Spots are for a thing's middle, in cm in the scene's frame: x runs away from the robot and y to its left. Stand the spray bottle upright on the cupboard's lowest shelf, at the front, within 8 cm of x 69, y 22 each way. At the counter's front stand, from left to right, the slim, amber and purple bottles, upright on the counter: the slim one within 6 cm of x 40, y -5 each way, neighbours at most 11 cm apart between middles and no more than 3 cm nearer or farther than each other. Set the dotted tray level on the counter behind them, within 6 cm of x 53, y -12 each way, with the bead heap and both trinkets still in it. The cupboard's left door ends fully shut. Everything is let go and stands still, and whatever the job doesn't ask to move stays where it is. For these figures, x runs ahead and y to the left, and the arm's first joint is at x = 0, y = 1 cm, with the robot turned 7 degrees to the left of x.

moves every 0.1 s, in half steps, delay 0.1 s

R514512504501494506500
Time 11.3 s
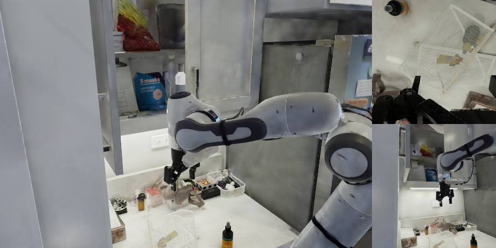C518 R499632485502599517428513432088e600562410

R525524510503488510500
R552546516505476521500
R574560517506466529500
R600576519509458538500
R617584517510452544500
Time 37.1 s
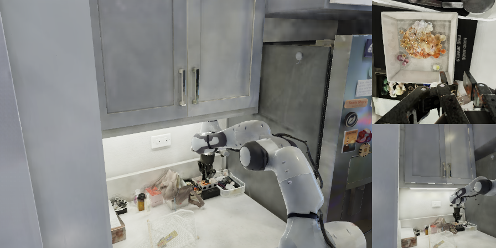C518 R528690603496599509552510415028e575602488

hold
hold
hold
hold
hold
hold
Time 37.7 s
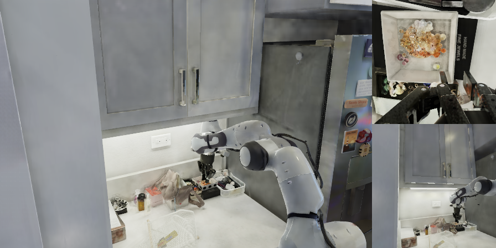C518 R528690603495599509552510415028e575602488

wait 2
R506518503
R511538506500502500500
R509554507
R508564511
R504560513
R500552512
R500534512
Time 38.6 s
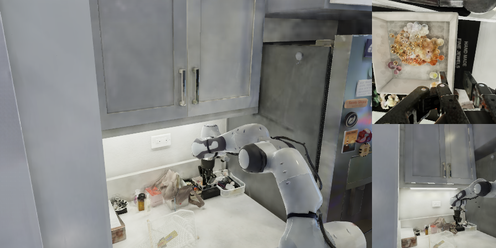C518 R529698603496600507551508415028e575605490

R500518512
R500508512
R500504512
R500504512504502503472
R501504510504502503472
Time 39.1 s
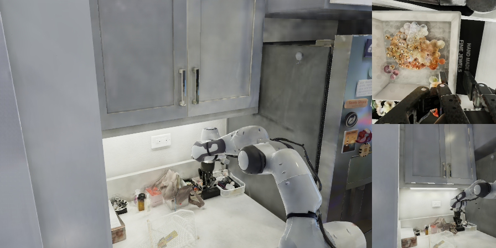C518 R528701603496600507551509415026e575607491

R503504508504502503476
R503504507502502502485
R502504502500500500495
R502504498500500500495
R500504498500500500495
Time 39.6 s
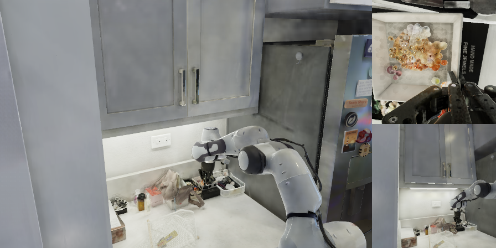C518 R528701605495599509551511414005e575606490

R500504498
R500504498
R500504498
R501484494
R501466490
R513454466
R525442439
R547442398500502500495
R565446362
R581458332498504500495
R588466311
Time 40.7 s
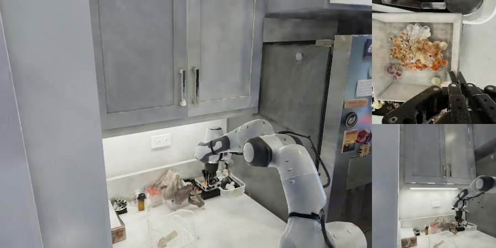C518 R534699596494599509550511414005e579595484

R591480303
R592488301
R589498305
R586504312502500500496
R575508335
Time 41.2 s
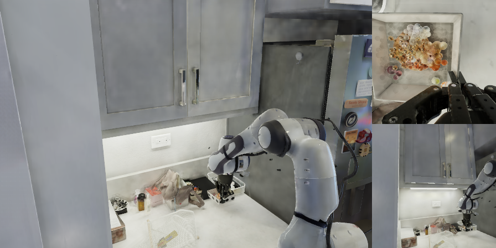C518 R549702566495600507548509413005e586576467

R565508358
R544510403
R526512443
R512506475
R503502494
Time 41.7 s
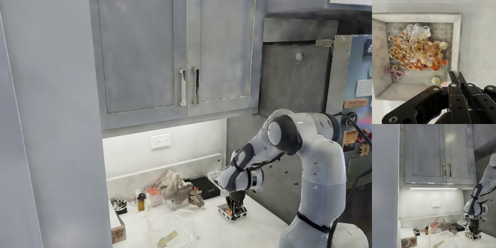C518 R558709545496600507548508412005e589569456

R502498500
R502502500
hold
hold
hold
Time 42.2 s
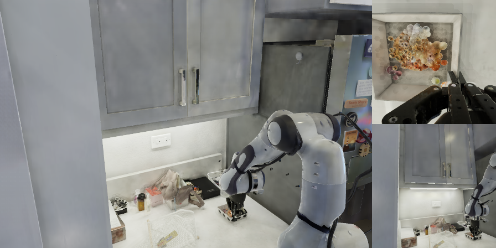C518 R558710545495599509547510413005e589569456

hold
R502500498500498500519
R502500498500498500519
R502498498500500500517
R500494502500500500508
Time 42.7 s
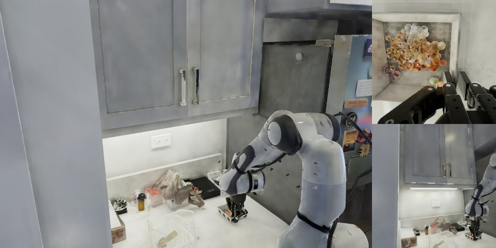C518 R559710544495600509548510413020e589569455

R497474506
R497456506
R493426503
R490402501
R475368494500504502500
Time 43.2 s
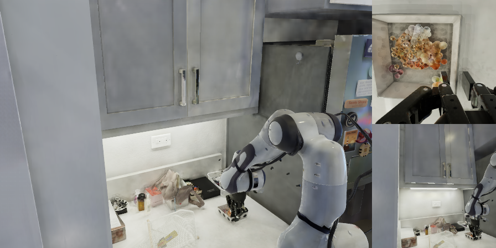C518 R558707545495599510548511413024e590568453

R461342488500508502500
R426356483499526508505
R396380481500546514505
R372422477501560520507
R364456478499566522500
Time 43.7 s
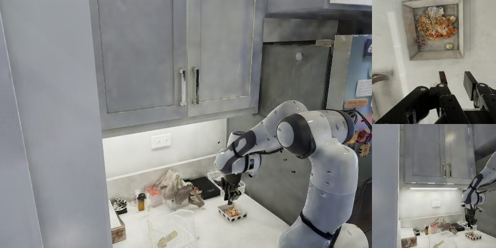C518 R548684545490599513536516408029e591564440

R365474482499570524506
R366480491502572527500
R363482496502572527508
R363486498502572527500
R361488498502572527507
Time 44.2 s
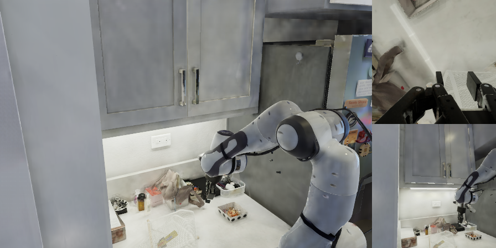C518 R523679541482596520492519402039e588564438

R360486502502572525500
R360486504504572525507
R358486505504572527500
R359490512504572527506
R360492518504572525500
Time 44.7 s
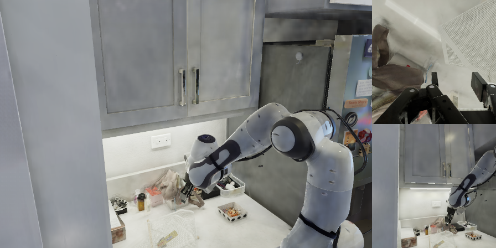C518 R499677539478592532448516416049e583565442

R364498533505574523505
R364502543505574523500
R370510558503576519500
R377516569504576515500
R383520584504576511500
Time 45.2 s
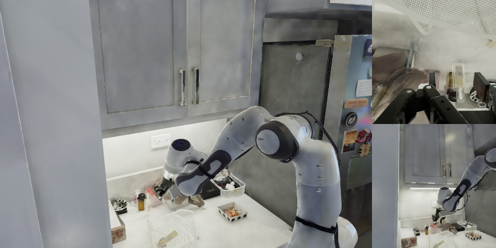C518 R476677542480588542415506447054e572571450

R385522592505576509500
R398522590507568505500
R407518583508560503500
R427514568508546501500
R441506556508536501500
